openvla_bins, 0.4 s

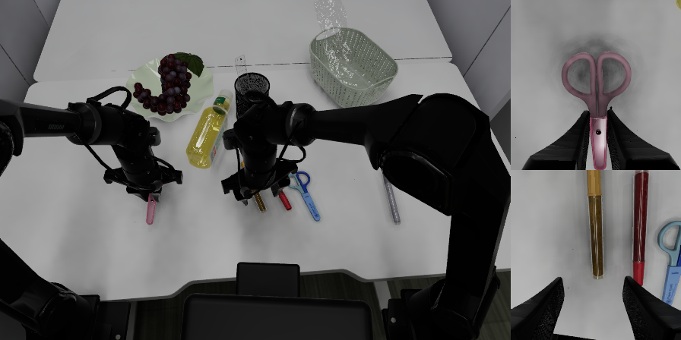R 8 49 724, -1 53 85, 95 -27 18, 57. L -215 51 739, -3 55 83, 100 1 3, 17. Camera 697, 1 -54 -84

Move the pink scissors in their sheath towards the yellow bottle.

128 128 128 128 128 128 147 128 128 128 128 128 128 0
